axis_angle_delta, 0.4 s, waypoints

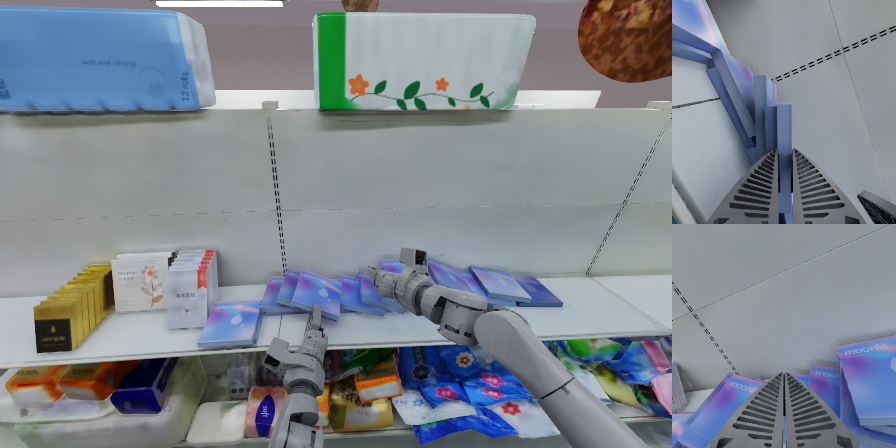R 529 -86 168, 86 36 -35, 23 -90 -36, 0. L 466 73 74, 100 -5 -7, 5 -38 93, 15. Base. Camera -109 25 649, 89 -2 -46, -2 -100 0

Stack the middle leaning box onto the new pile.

right position: 0.0 0.0 0.0
left position: -2.0 4.0 4.6; rotation: -0.94 -0.09 0.33 8.2; gripper: 0.0
base: 0.0 0.0 0.0
